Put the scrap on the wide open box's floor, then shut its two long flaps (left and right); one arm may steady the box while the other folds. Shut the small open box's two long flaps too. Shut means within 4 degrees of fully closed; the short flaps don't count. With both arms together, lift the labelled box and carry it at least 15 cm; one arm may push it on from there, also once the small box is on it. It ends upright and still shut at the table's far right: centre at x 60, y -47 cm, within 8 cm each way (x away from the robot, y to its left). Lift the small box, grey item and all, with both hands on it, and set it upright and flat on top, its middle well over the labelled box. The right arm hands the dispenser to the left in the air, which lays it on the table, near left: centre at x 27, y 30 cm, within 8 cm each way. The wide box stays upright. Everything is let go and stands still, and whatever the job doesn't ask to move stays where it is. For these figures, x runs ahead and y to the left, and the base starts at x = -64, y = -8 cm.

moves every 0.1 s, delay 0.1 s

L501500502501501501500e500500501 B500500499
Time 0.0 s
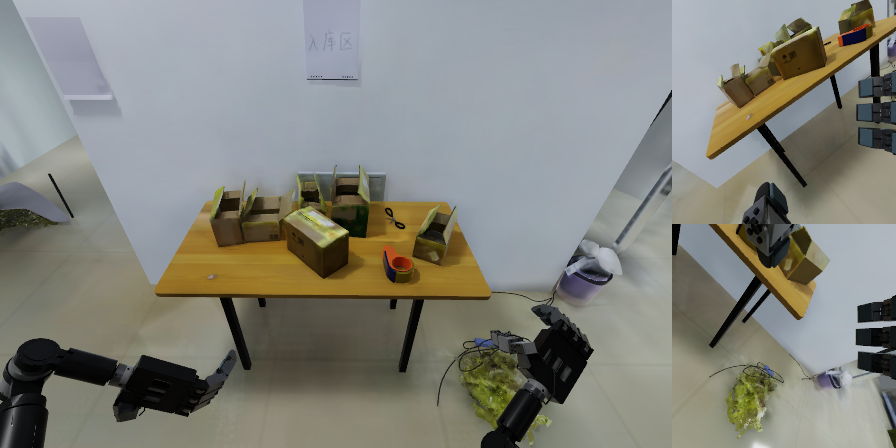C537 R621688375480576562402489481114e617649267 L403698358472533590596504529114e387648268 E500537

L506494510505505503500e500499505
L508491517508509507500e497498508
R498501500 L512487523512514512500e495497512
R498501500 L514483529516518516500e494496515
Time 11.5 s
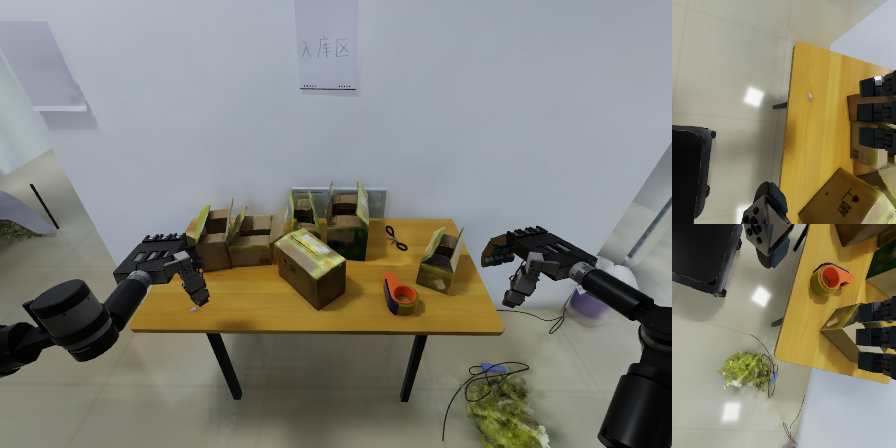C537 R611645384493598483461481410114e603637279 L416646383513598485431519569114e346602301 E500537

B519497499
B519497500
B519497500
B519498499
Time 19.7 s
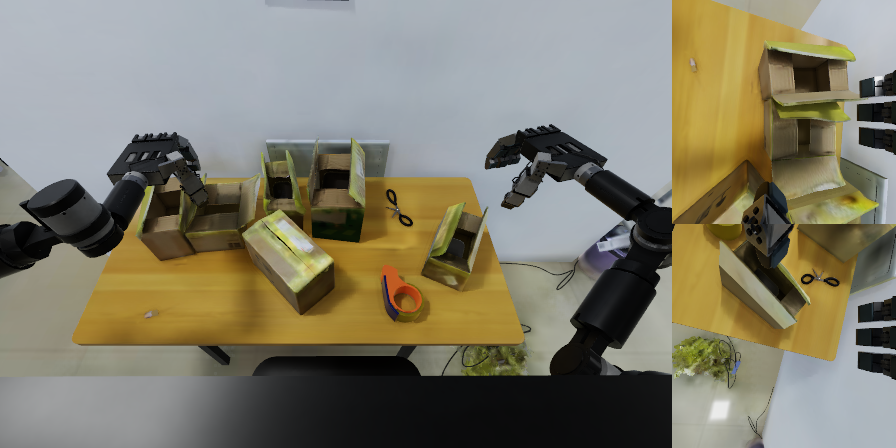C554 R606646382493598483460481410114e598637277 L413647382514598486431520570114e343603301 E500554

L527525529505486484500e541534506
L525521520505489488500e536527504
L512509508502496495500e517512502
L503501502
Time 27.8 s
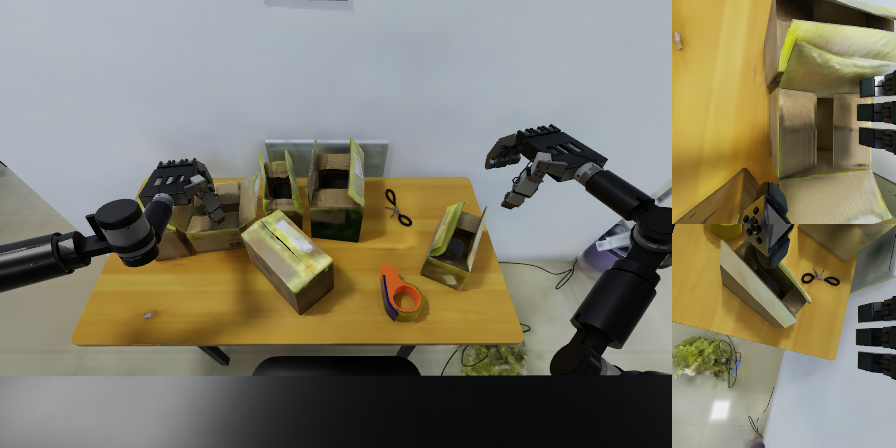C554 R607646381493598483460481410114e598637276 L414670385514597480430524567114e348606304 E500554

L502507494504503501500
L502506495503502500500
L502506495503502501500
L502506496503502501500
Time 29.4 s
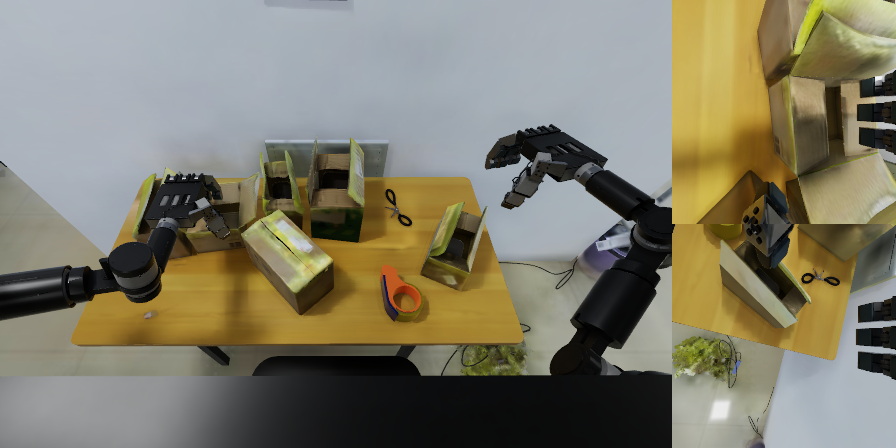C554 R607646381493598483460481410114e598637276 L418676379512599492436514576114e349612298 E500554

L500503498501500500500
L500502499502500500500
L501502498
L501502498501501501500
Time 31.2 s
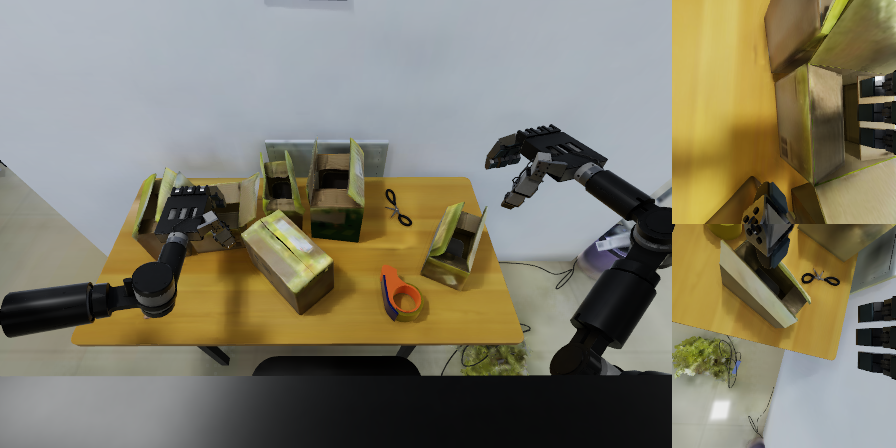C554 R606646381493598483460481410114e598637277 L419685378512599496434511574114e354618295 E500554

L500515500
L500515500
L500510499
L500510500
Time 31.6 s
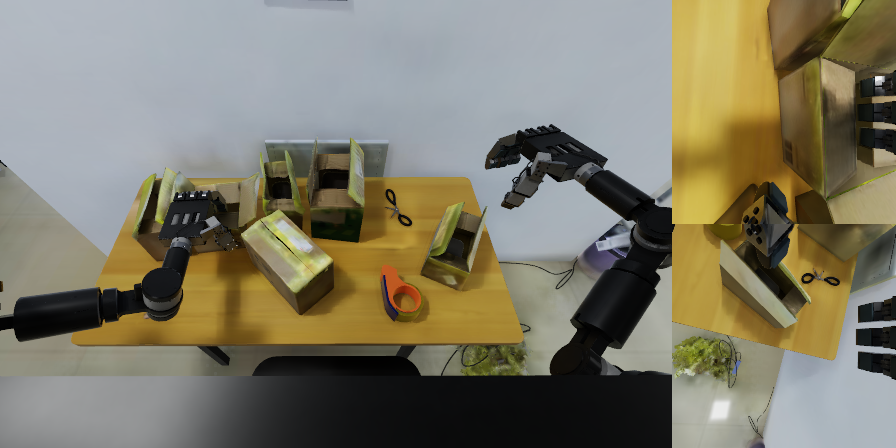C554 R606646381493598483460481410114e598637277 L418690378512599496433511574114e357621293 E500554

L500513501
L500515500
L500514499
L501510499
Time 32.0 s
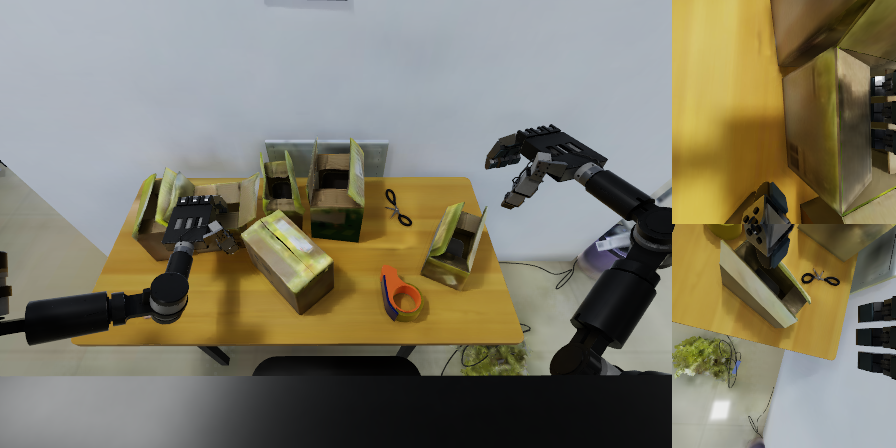C554 R606646381493598483460481410114e598637277 L418695378512599496433511574114e359623292 E500554

L501510500
L500513501501500500500
L500515500
L500514500
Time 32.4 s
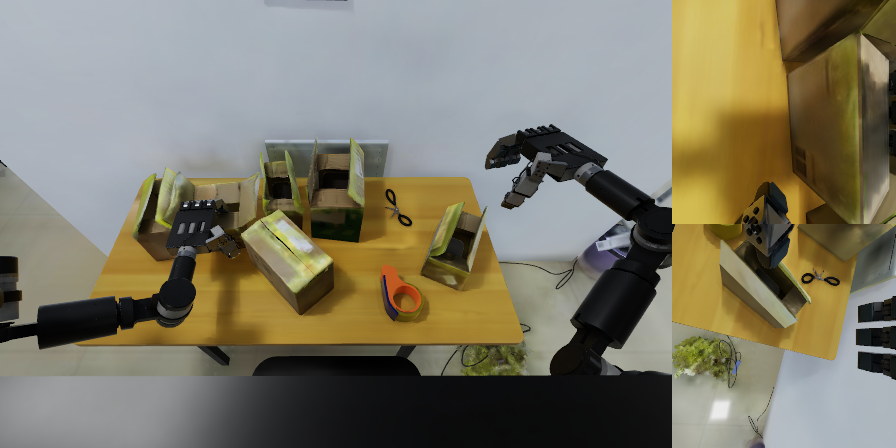C554 R606646381493598483460481410114e598637277 L418700379512599497433510574114e362625291 E500554

L500509500
L500498502
L499490505
L498488507
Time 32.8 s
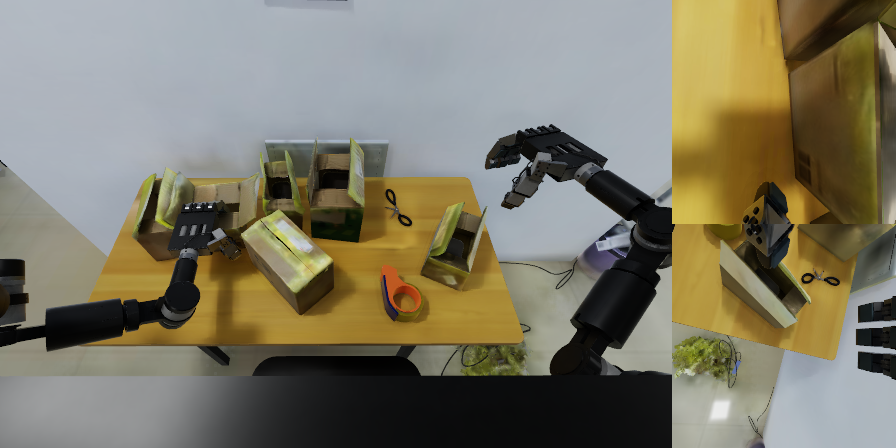C554 R606646381493598483460481410114e598637277 L418702379511599497433509574114e364626291 E500554

L499492504
L500491503
L500488502
L499486503
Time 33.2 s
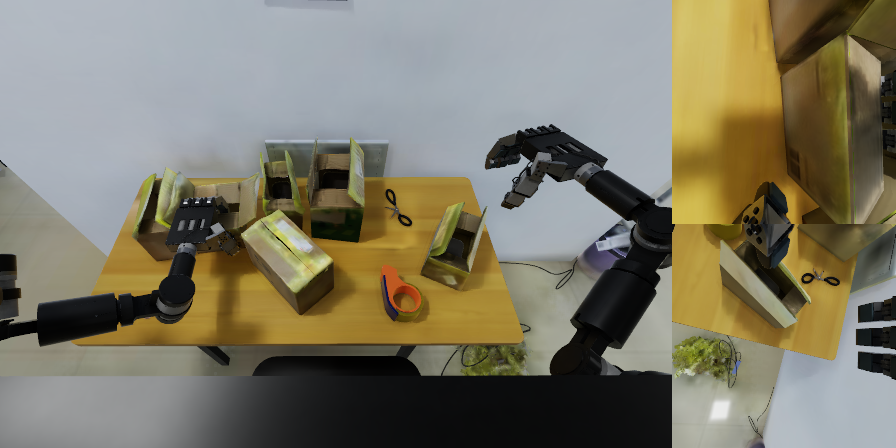C554 R606646381493598483460481410114e598637277 L418698380511599497434510574114e361624292 E500554

L499487503
L499491502
L499491503
L499488505
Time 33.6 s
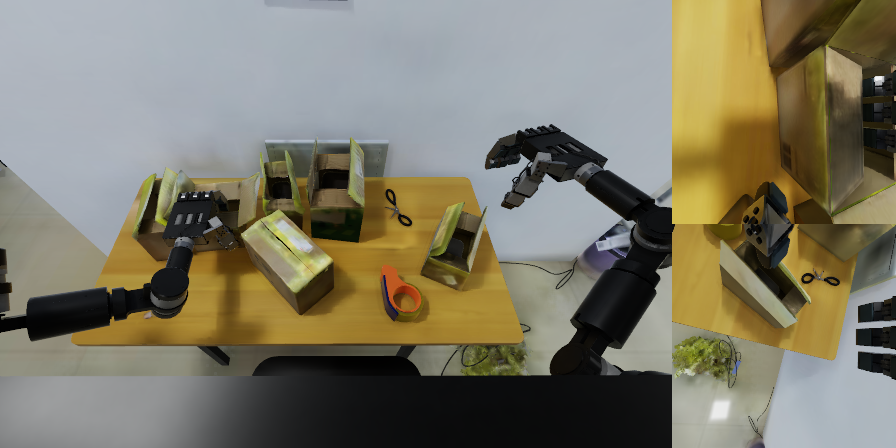C554 R606646381493598483460481410114e598637277 L418694381511599497434510574114e359622294 E500554

L499486506
L499487505
L499491504
L499492505
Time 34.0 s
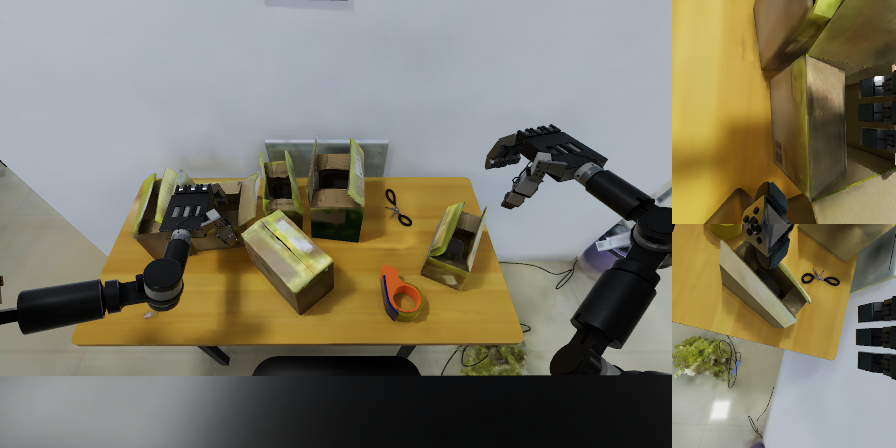C554 R606646381493598483460481410114e598637277 L418688383511599497434510574114e357619296 E500554

L499489507
L499488508
L499488509
L499492506
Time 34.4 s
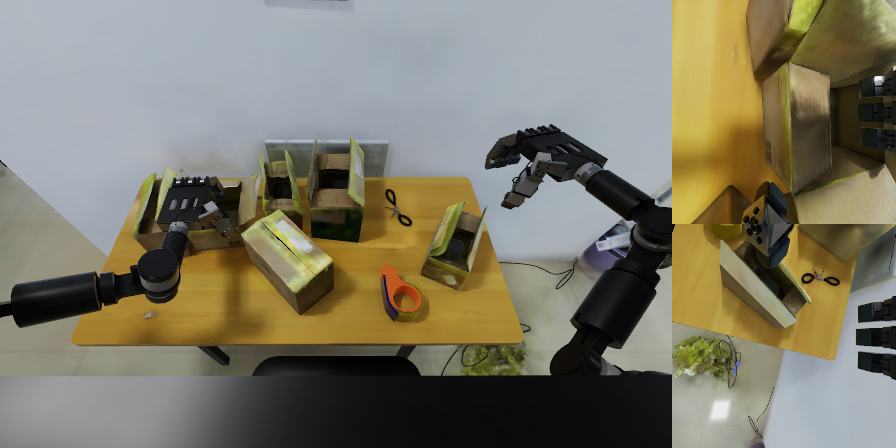C554 R606646381493598483460481410114e598637277 L417684386511599497433510574114e356617297 E500554

L499493507
L498492509
L499490510
L499490511
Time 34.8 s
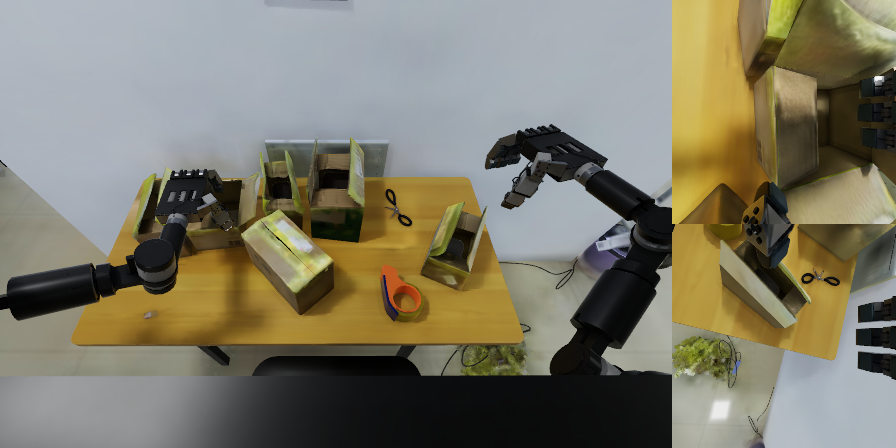C554 R606646381493598483460481410114e598637277 L416681390511599497433510574114e355616299 E500554

L499494507
L499496508
L498497511
L498496514
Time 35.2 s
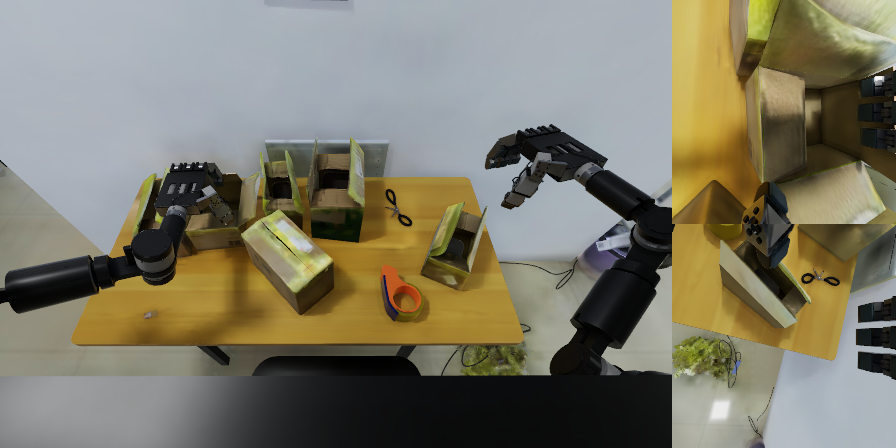C554 R606646381493598483460481410114e598637276 L417678393512599497434510574114e355614301 E500554

L498496514
L499497509
L499498509498500500500
L499497512496500500500
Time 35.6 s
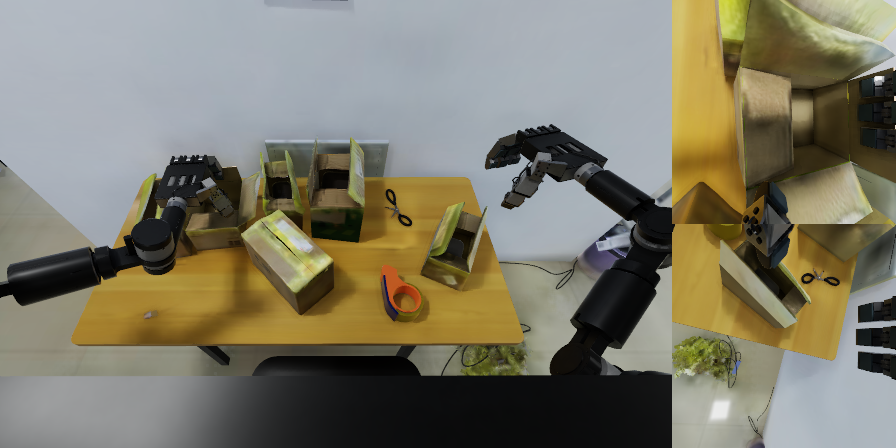C554 R606646381493598483460481410114e598637277 L416676398511599496434510574114e355613303 E500554

L499496511
L500497499491500499500
L501499490484500499500
L503497488483499497500
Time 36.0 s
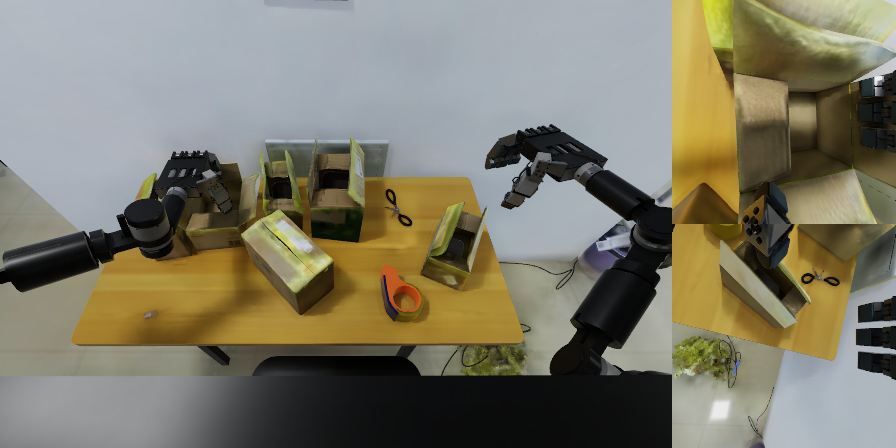C554 R606646381493598483460481410114e598637276 L415676400511598485433518572114e354609306 E500554

L504498487483500497500
L502499491488500498500
L502498491488499498500
L502499488485500499500
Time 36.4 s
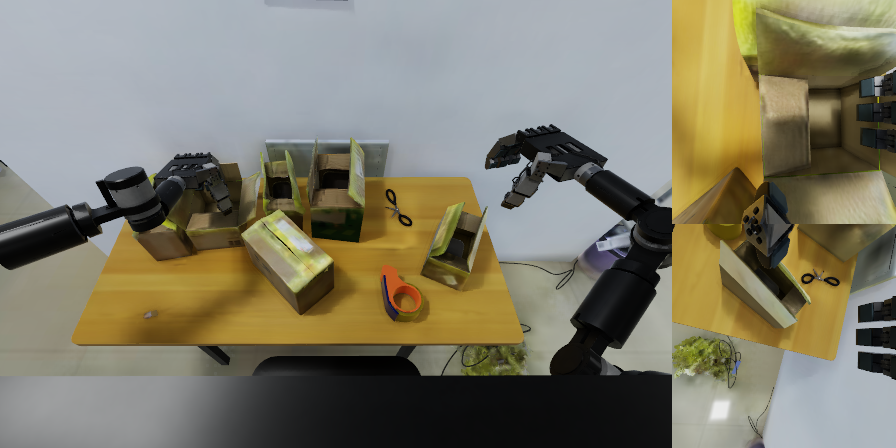C554 R606646381493598483460481410114e598637276 L416675395514592464434535566114e352603310 E500554

L503498492489500499500
L502503492494499499500
L501508490495500499500
L502509489495500499500
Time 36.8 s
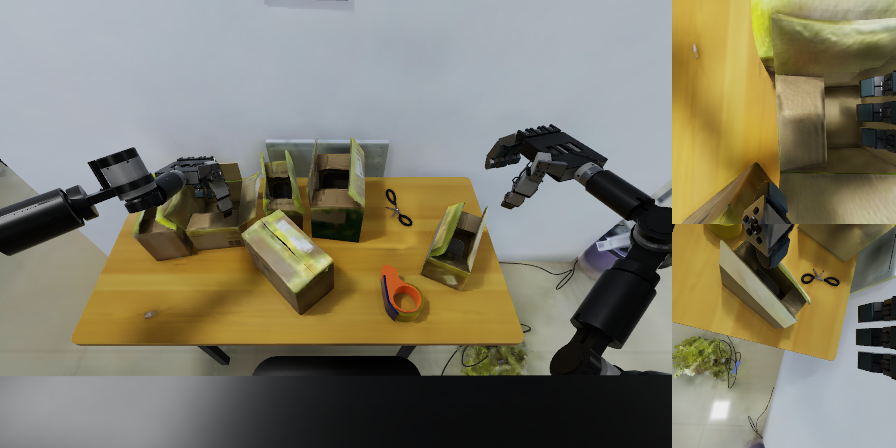C554 R606646381493598483460481410114e598637276 L417675391515587452434545561114e353599313 E500554

L501506493497500500500
L500507494
L500510493
L501512491
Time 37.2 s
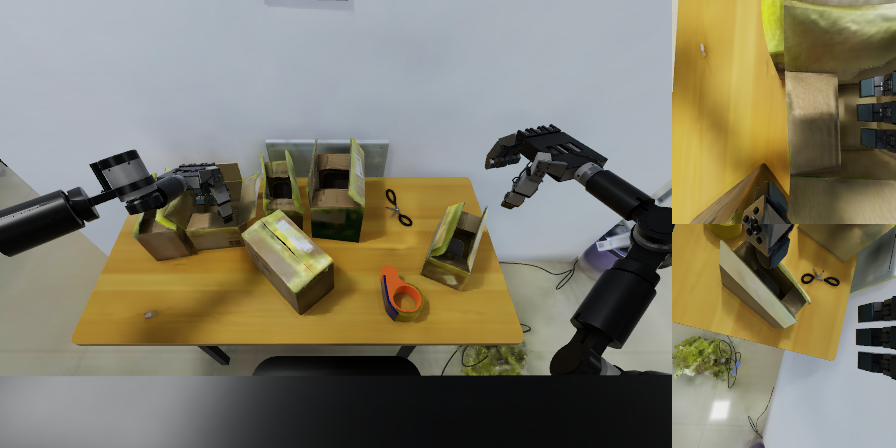C554 R606646381493598483460481410114e598637276 L418679388515585449434547559114e353600312 E500554

L501512491
L500509494
L501508493
L501509491
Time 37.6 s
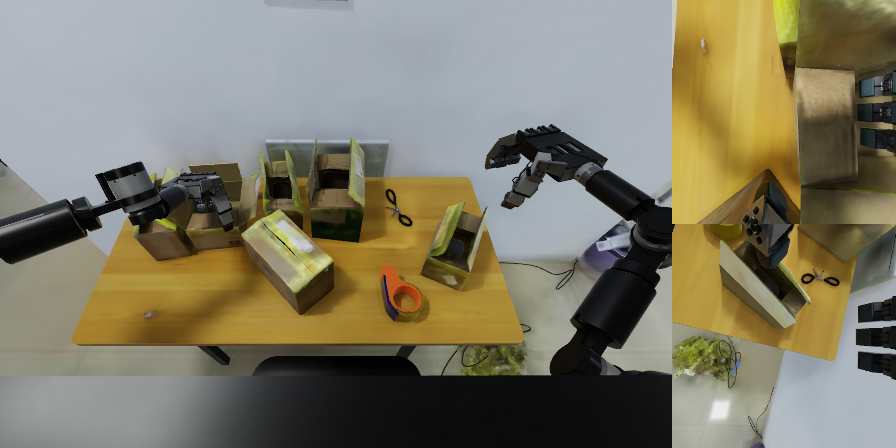C554 R606646381493598483460481410114e598637276 L417683385515584448434547558114e353602311 E500554

L501510489
L501510490
L501502490
L501493490
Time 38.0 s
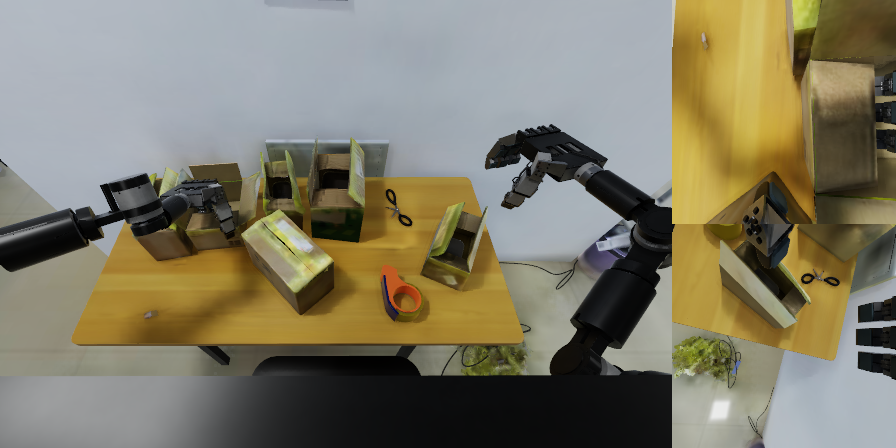C554 R606646381493598483460481410114e598637276 L418686381515584448434547559114e352603310 E500554

L500490491
L500494494
L500492497
L500488498
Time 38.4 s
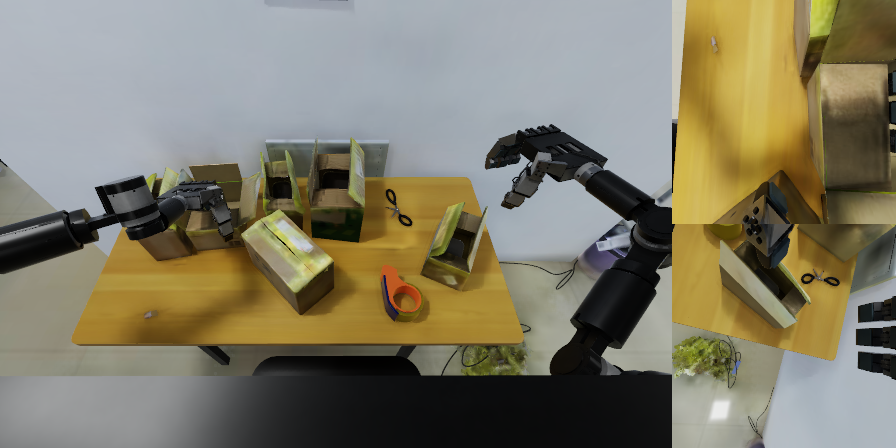C554 R606646381493598483460481410114e598637276 L418683378514585449434547559114e351602309 E500554

L500486498
L500486498
L500490498
L500491497
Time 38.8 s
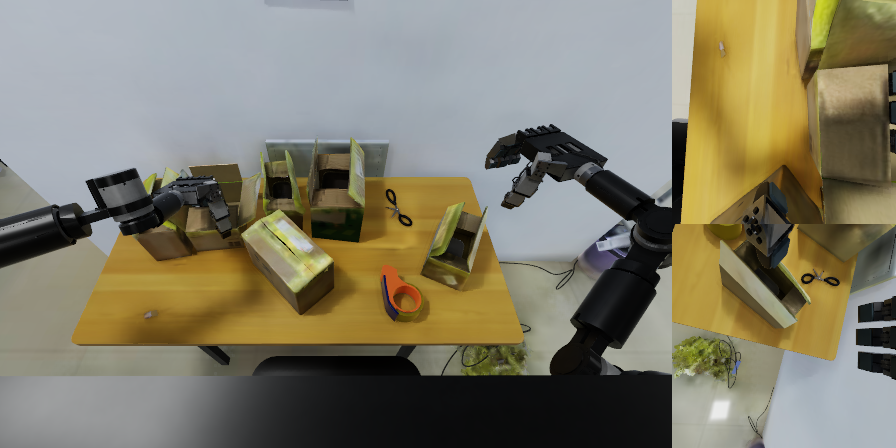C554 R606646381493598483460481410114e598637276 L419678377515585449434547559114e349600310 E500554

L500489495
L501487494
L501487494
L500492496
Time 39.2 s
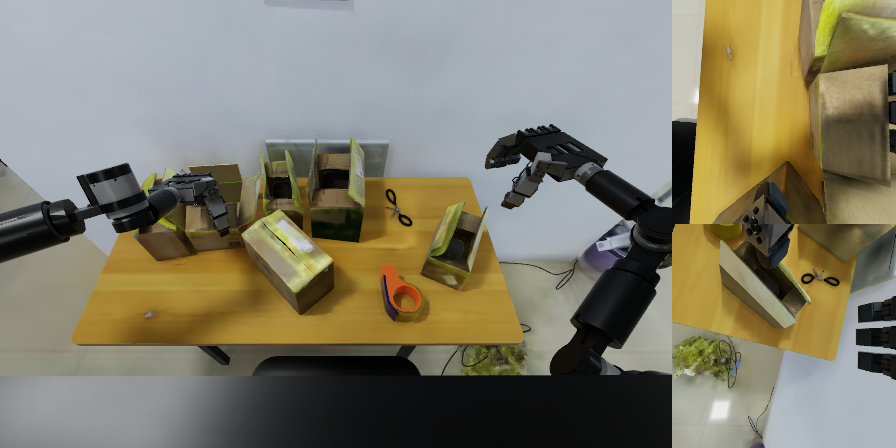C554 R606646381493598483460481410114e598637276 L419673375515585449434547559114e348598310 E500554

L500492495
L500490492
L501489491
L501490491
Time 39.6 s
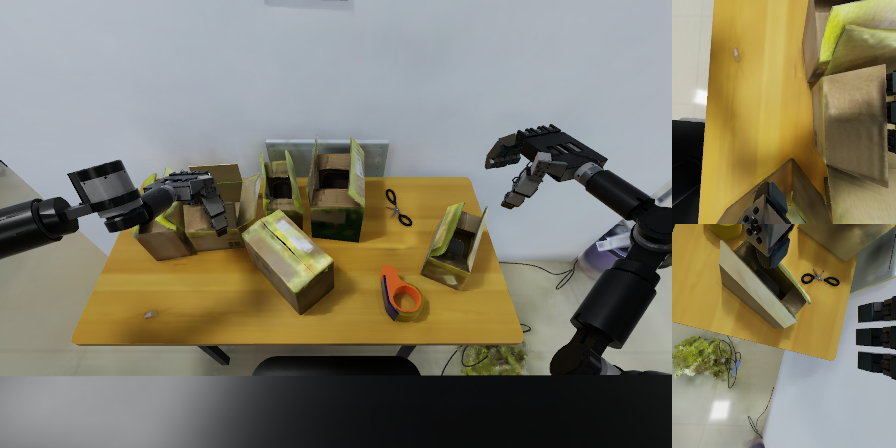C554 R606646381493598483460481410114e598637276 L419669372515585449434547559114e347597310 E500554

L501494494
L500495493
L500494489
L501493487
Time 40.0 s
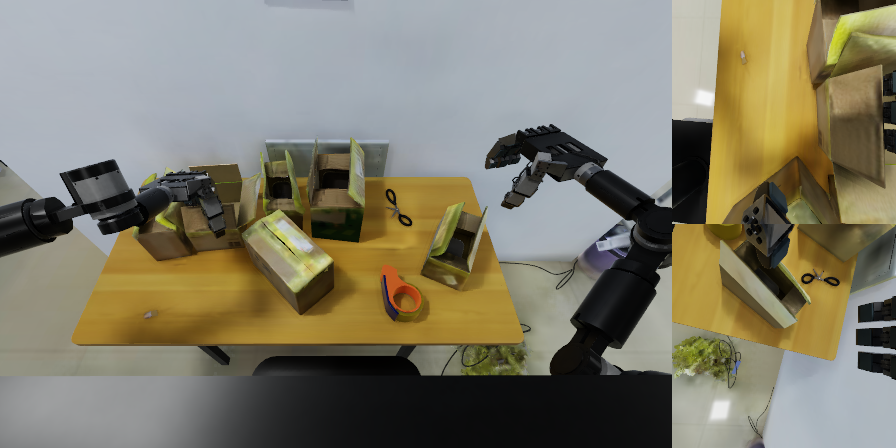C554 R606646381493598483460481410114e598637276 L420666369515585449434547559114e346596310 E500554

L501493488
L501496493
L501498492
L501498488
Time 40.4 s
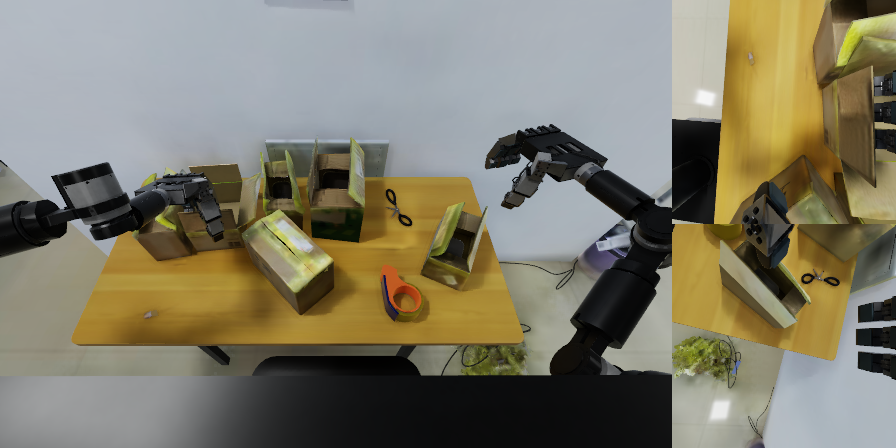C554 R606646381493598483460481410114e598637276 L420664365515585449434547559114e345595310 E500554

L501498487
L501499488
L501499489
L501498491502500500500e500497502
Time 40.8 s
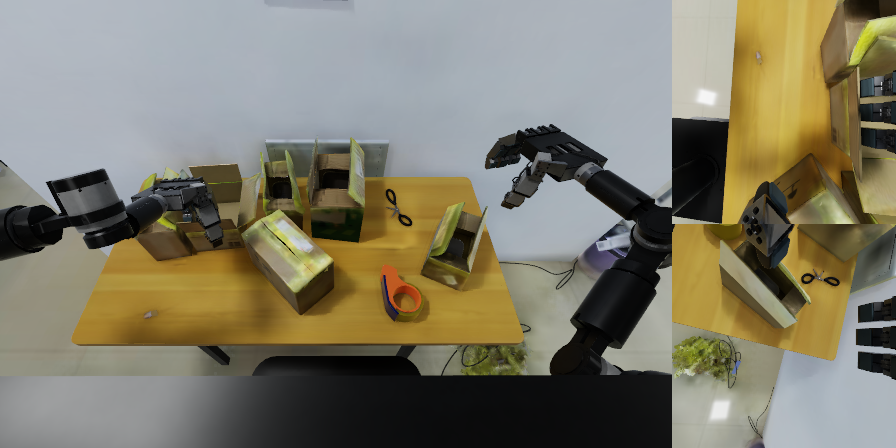C554 R606646381493598483460481410114e598637276 L421662360515584448434547559114e345595309 E500554

L502497492504500500500e501497503
L502497493504500500500
L501497495504500500500
L501496499510500501500
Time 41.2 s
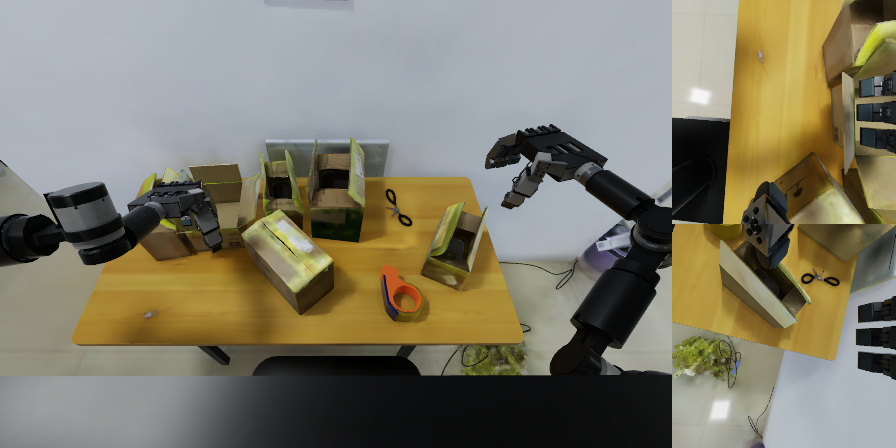C554 R606646381493598483460481410114e598637276 L422661356515587453434545561114e345595309 E500554

L502495504517500502500
L502494504514500501482
L501494502509500501482e505501503
L500494501504500501476e503495507
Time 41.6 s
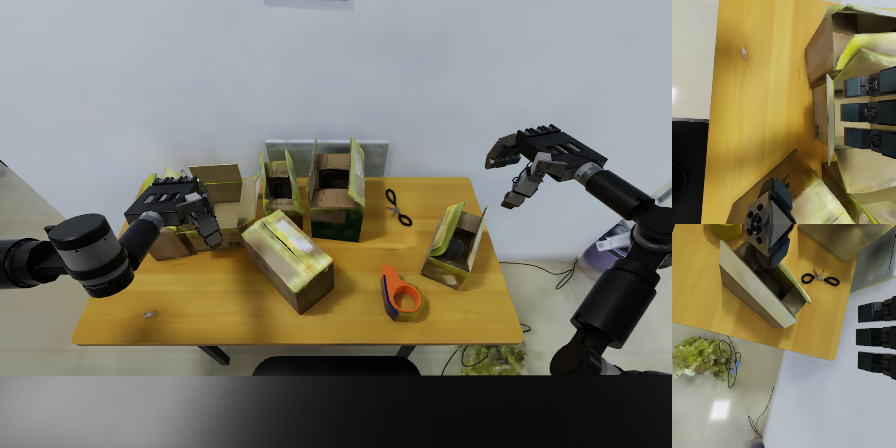C554 R606646381493598483460481410114e598637277 L422659357514594469434532568095e347599308 E500554

L501492502502500500471
L500493500500500500477
L500493500500500500471
L500496500500500500506
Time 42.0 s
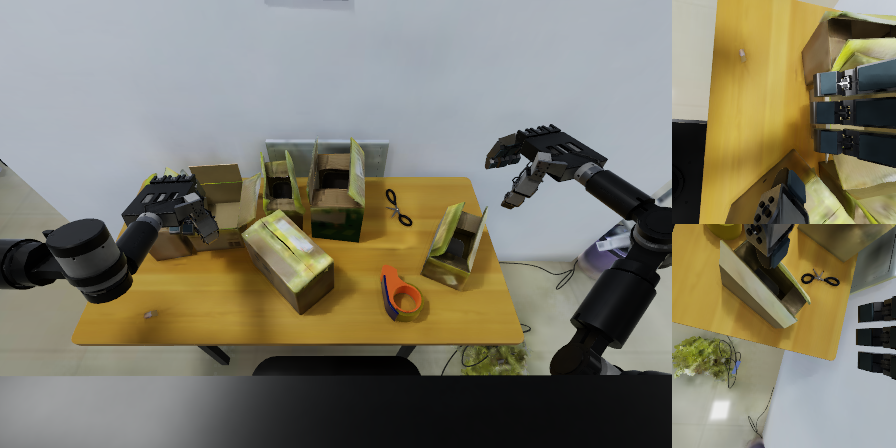C554 R606646381493598483460481410114e598637276 L422657357513595472433529569038e348598310 E500554

Le500495504
Le500496503
hold
hold
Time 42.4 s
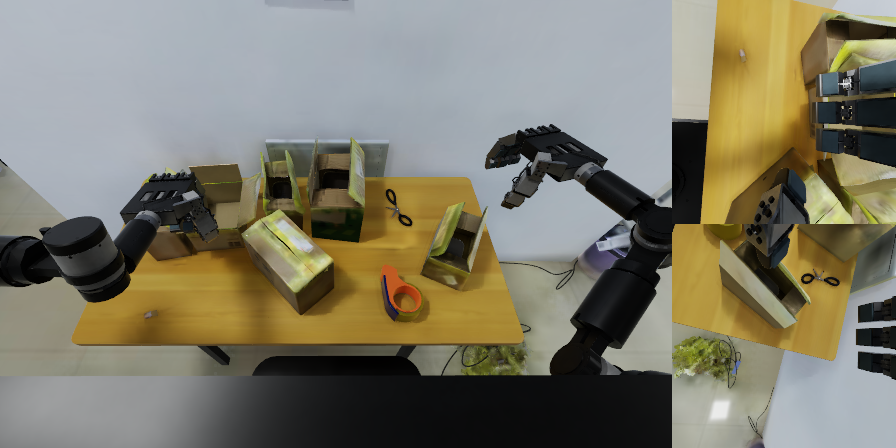C554 R606646381493598483460481410114e598637276 L423655357513595472434529569041e348597311 E500554

hold
L497506499499497500500e501502500
L486522494497490500500e506508499
L472540486494482501500e511516498
L459552476494476504500e517522496
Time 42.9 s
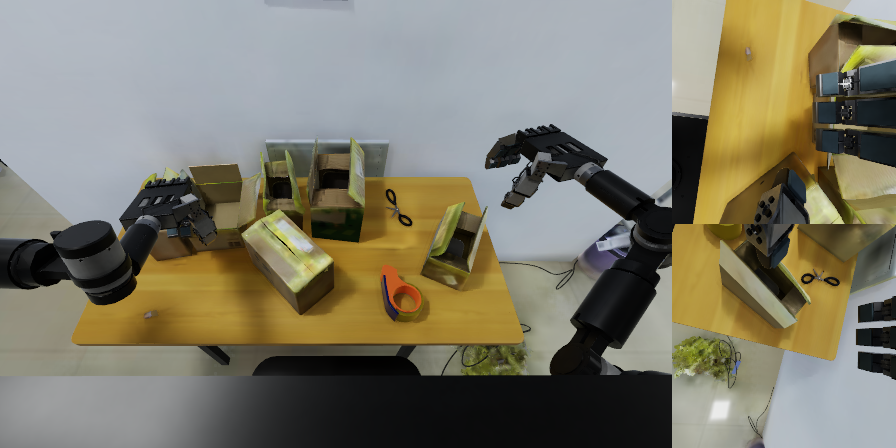C554 R606646381493598483460481410114e598637276 L419661356517594471427532561041e350599311 E500554

L452554468496472507500e521527494
L448547462499472509500e523529491
L449536460503475510500e521527489
L455524462506479511500e520524489
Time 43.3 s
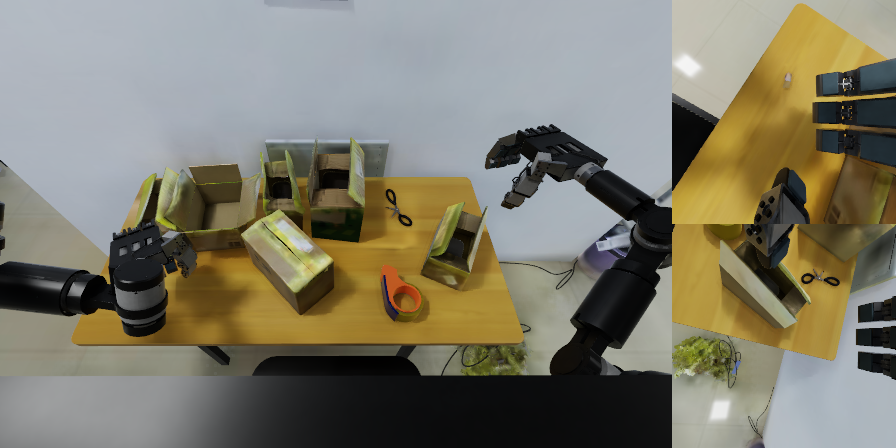C554 R606646381493598483460481410114e598637277 L398682342519595475407526525041e358609308 E500554

L466513469506485510500e516520490
L481505481504492506500e509512493
L493501493502497502500e503504497
L499501498
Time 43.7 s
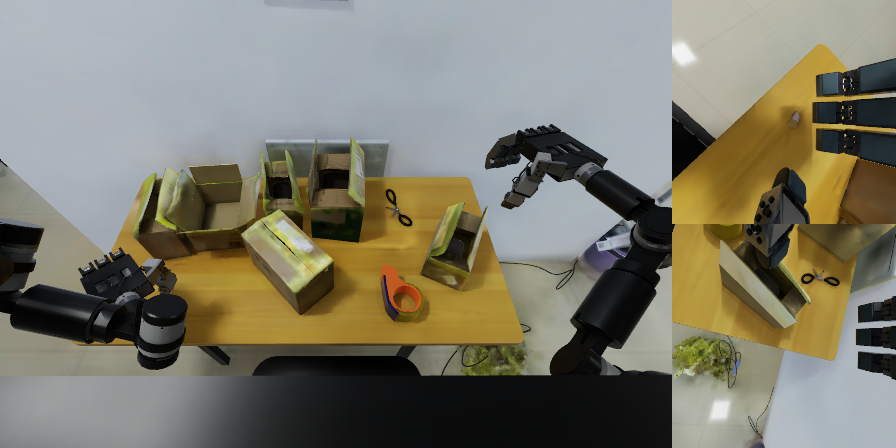C554 R606646381493598483460481410114e598637277 L386687332512598485401514508041e364616304 E500554

hold
hold
hold
L499501502500499500500e501501500
L496506505501496501500e505503499
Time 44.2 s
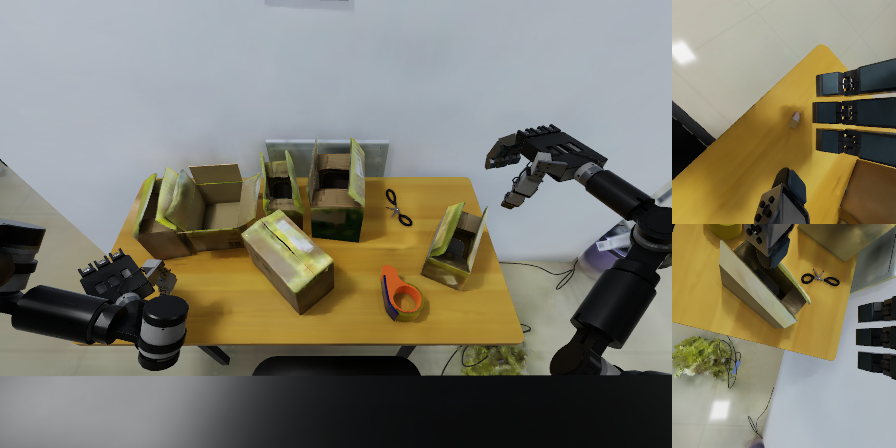C554 R606646381493598483460481410114e598637277 L386687332512598485401514508041e364617304 E500554

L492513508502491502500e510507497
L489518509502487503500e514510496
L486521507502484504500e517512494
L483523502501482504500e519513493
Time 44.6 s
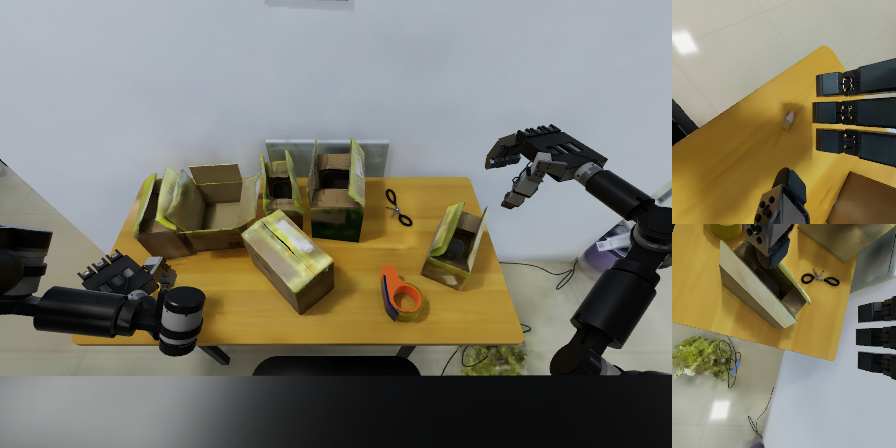C554 R606646381493598483460481410114e598637277 L381692336510599491401510493041e368620303 E500554

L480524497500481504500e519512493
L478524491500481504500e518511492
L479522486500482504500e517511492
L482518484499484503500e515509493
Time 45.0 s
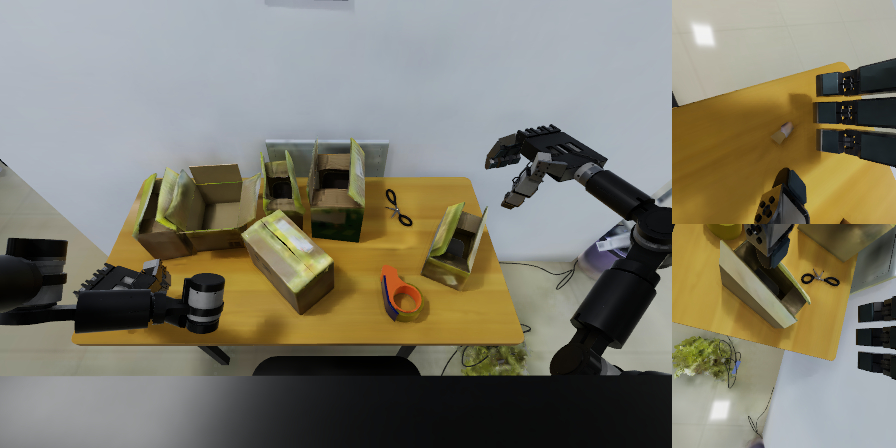C554 R606646381493598483460481410114e598637277 L373702334506600495406504466041e376624300 E500554

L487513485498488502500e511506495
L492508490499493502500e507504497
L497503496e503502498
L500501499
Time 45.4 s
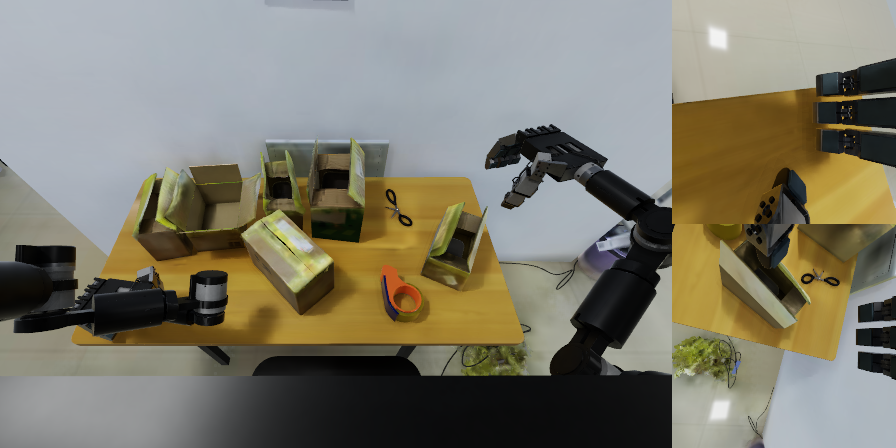C554 R606646381493598483460481410114e598637277 L368706329503600494412500453041e380627298 E500554

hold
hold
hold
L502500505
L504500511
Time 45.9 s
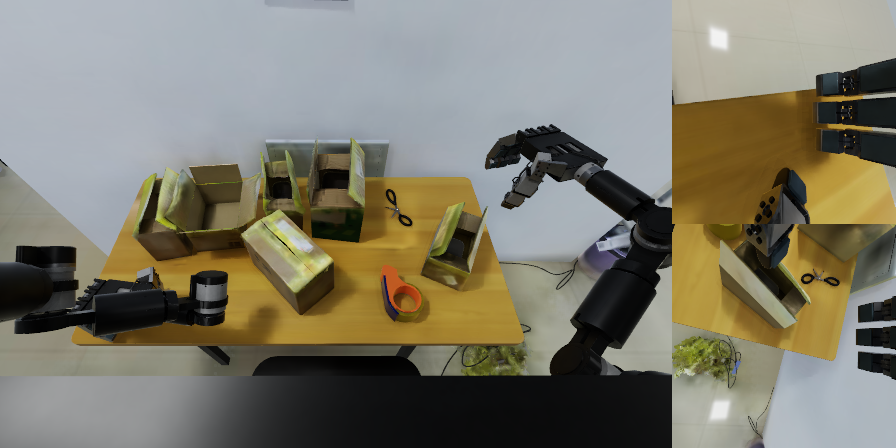C554 R606646381493598483460481410114e598637277 L368706329503600494412500452041e381627298 E500554

L504501513500501499500
L504500513
L502500507
L502500507500501500500
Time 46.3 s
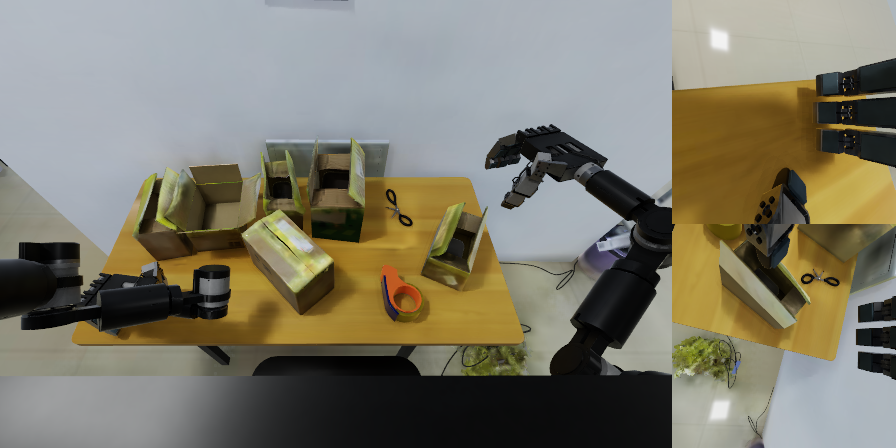C554 R606646381493598483460481410114e598637277 L369707333504600493412501453041e383626300 E500554

L503500508
L503500510
L503500509500501500500
L502500508
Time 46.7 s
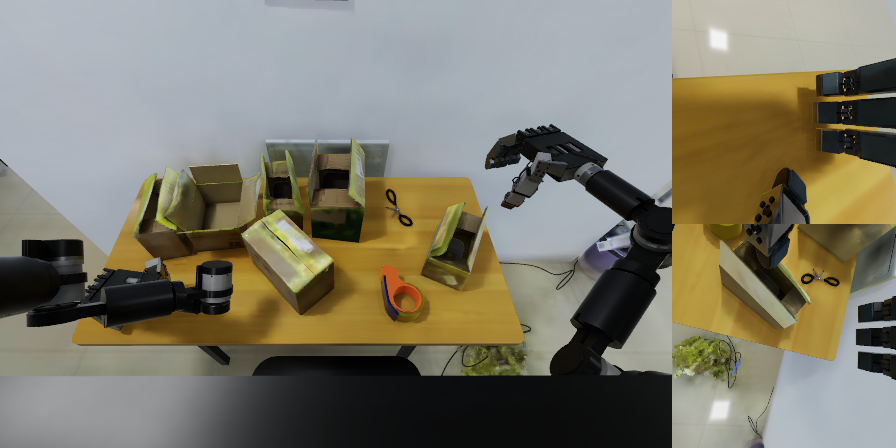C554 R606646381493598483460481410114e598637277 L370707336504600493411500454041e385626301 E500554

L502500507
L502500505
L502500505
L501500505
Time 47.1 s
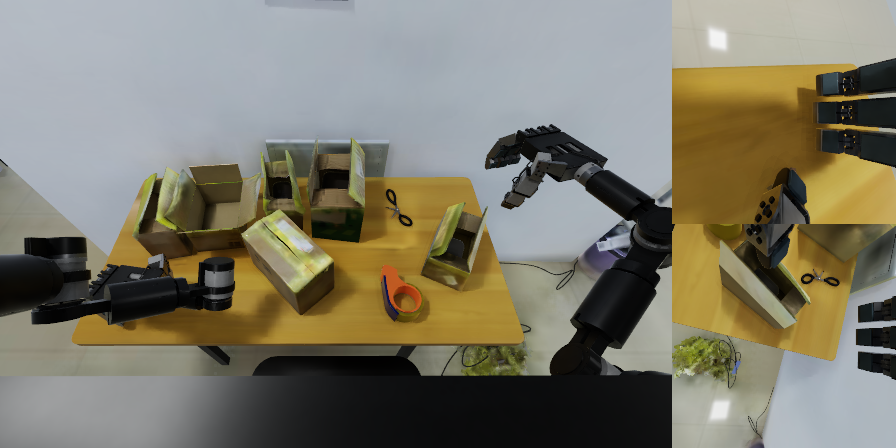C554 R606646381493598483460481410114e598637277 L371707339504600493411500455041e386625302 E500554

L501500505500501500500
L501500504
L501500504
L501500504
